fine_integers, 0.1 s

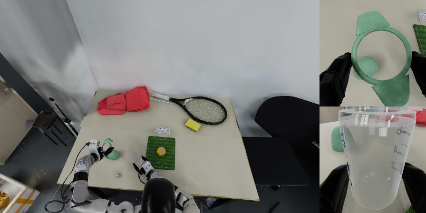R 309 144 46, 65 76 -7, 76 -65 -1, 59. L 335 329 147, 75 -27 -61, -10 -95 30, 62. Camera -45 6 1042, 63 2 -78, 6 -100 2
30885,14418,4601,-17823,-8143,-16490,5894,33497,32876,14733,25646,479,11870,6240

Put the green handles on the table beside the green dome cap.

30889,14413,4601,-17824,-8142,-16491,1785,34805,32083,15140,25079,393,12152,2170
